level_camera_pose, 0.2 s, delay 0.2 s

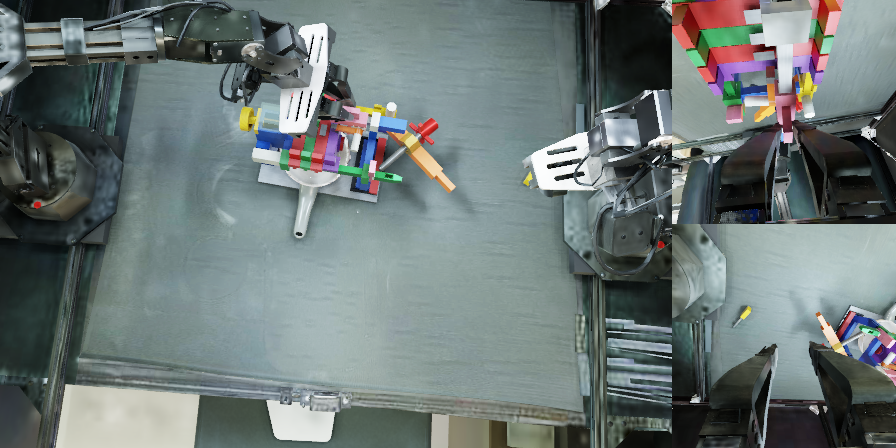R 279 765 236, -12 99 0, -97 -12 -20, 28. L 20 834 363, 51 86 -3, 18 -7 98, 8. Camera 1031, 0 97 23, 100 0 0
R570691309488599500403488480028 L505708341551586497518493598008

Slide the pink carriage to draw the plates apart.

L502708341551586497518493598000
